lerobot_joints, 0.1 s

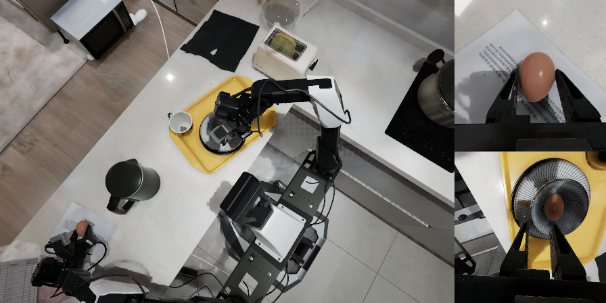R joints 34 92 -100 61 -8 -44, 338 -171 166, 21 20 -96, 94 -32 14, 21. L joints 23 129 -117 12 -46 30, 585 439 31, 66 -42 -62, -53 -85 2, 44. Camera 207 29 911, 13 -18 -98, -80 -59 0
{"right_j1.pos": 34.3, "right_j2.pos": 91.8, "right_j3.pos": -100.4, "right_j4.pos": 60.9, "right_j5.pos": -8.1, "right_j6.pos": -43.6, "right_grip.pos": 21, "left_j1.pos": 22.7, "left_j2.pos": 128.7, "left_j3.pos": -116.8, "left_j4.pos": 12.0, "left_j5.pos": -45.5, "left_j6.pos": 30.4, "left_grip.pos": 44}

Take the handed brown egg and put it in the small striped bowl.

{"right_j1.pos": 34.3, "right_j2.pos": 91.8, "right_j3.pos": -100.4, "right_j4.pos": 60.9, "right_j5.pos": -8.1, "right_j6.pos": -43.6, "right_grip.pos": 22, "left_j1.pos": 24.6, "left_j2.pos": 124.8, "left_j3.pos": -118.5, "left_j4.pos": 16.9, "left_j5.pos": -47.2, "left_j6.pos": 31.5, "left_grip.pos": 38}
